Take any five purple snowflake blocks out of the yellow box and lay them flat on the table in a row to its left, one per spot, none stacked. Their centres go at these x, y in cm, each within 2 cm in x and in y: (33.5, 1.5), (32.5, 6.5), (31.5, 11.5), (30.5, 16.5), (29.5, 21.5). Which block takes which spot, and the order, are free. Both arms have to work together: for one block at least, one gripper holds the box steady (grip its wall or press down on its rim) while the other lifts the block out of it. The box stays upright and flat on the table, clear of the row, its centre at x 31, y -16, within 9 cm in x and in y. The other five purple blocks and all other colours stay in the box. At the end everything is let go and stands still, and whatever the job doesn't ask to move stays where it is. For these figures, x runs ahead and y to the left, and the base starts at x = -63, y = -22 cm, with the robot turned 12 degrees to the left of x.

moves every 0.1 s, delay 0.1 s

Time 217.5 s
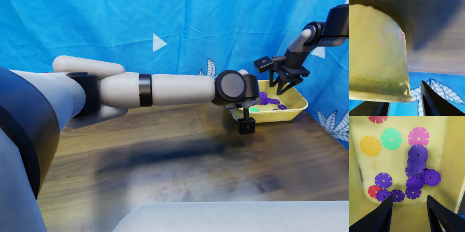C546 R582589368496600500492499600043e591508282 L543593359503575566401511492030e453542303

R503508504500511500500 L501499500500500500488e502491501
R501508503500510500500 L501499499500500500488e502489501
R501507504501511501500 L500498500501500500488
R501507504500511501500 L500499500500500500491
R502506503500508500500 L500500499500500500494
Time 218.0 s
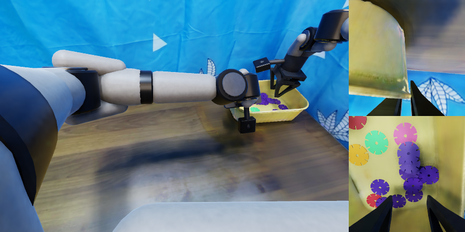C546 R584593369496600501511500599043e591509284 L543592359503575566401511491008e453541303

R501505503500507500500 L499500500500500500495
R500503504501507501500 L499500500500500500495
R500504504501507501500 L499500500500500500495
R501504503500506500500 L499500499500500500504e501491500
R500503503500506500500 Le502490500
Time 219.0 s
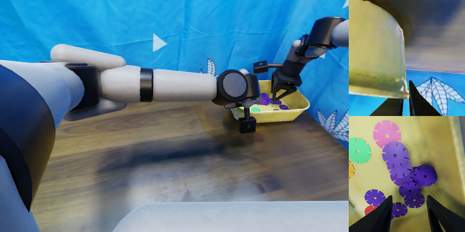C546 R586598370495600501530501595043e590512287 L543592359504575566401512492006e454538303

R499504502500503500500
R499502502
R499502502
R500503502
R500502502 Le502493500
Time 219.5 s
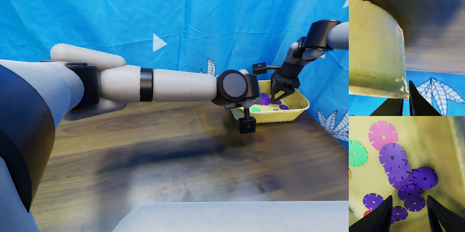C546 R586600370495600501532501595043e589513287 L543592359504575566401512492006e454538303

Le502493500
R499498502
R499498502
R499498502
R499498502
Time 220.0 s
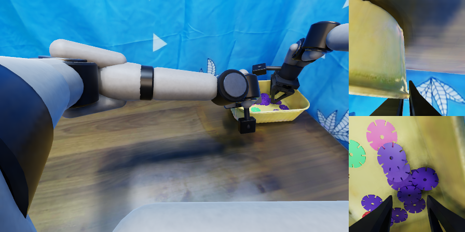C546 R586600370495600501532501595043e589514288 L543592359504575566401512492006e454537303

hold
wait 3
R502500499
R503502498501498500500
R503502498
R503502497500497501500
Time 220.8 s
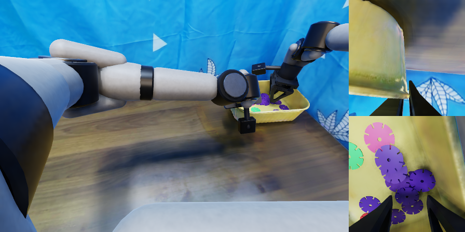C546 R585600371495600502532500595043e589514288 L543592359504575566401512492006e454537303

R504503497500497501500
R504503496
R504503497
R501503499
R501504499
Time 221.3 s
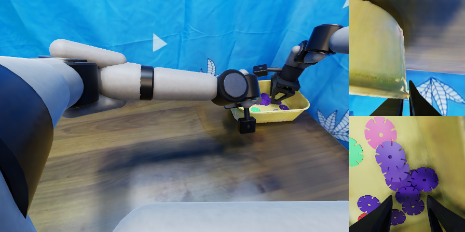C546 R586602370493600502530500595043e590514287 L543592359504575566401512492006e454537303

R501505499
R501504499
R501503499
R502502499
R502502499
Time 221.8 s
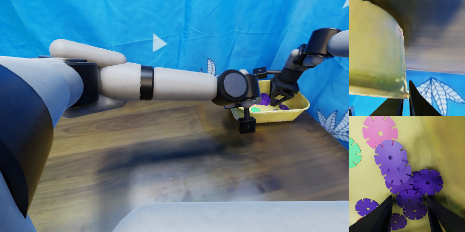C546 R586604370493600502530500596043e590515287 L543592359504575566401512492006e454537303

R501502499
R501503499
R501503500
R500500500
R500500500500500500500
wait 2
R500498500
R500495499
R500495499
R501496500
R499498499
R499498499
R500498499
R500498499
R500498499
R499498499
R499498500
R500498500
R501498500
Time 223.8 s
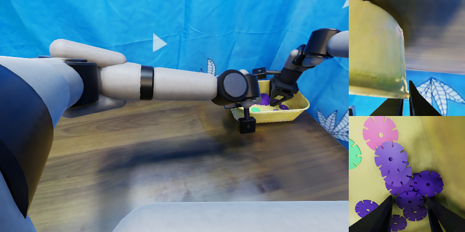C546 R586604370493600502529500596043e590515287 L543592359504575566401512492006e454537303

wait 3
R502499499
R504499499
R503498499
R502498499
R502499500500500500495
R502499500500500500495
R501500499500500500492
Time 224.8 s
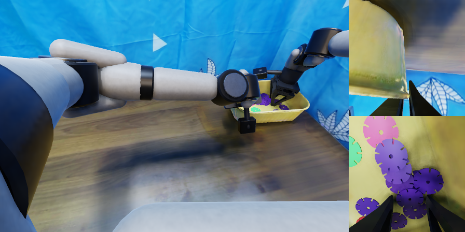C546 R587604370493600502529500596038e591515287 L543592359504575566401512492006e454537303

R501500499500500500492
R501499500500500500492
R500499501500500500492
R499500500500500500492
R500499500500500500495
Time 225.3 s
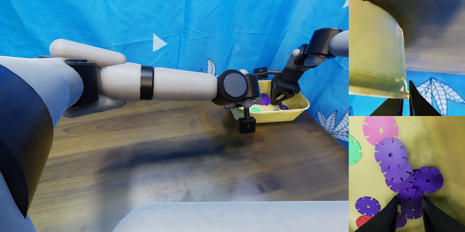C546 R587604370493600502529500596030e591515287 L543592359504575566401512492006e454537303

R500499500500500500495
R499499500500500500506
hold
hold
hold
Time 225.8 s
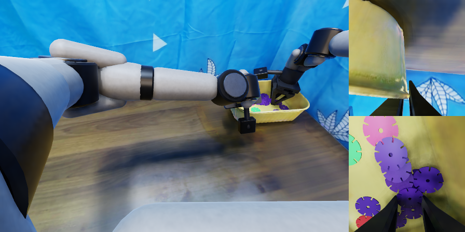C546 R587603370493600502529500596030e591515287 L543592359504575566401512492006e454537303

R498493500500499500500
R496487501
R486477501500493500500
R478471501500488500500
R469470502501483500500
R466473501501482499500
R463476500500481499500
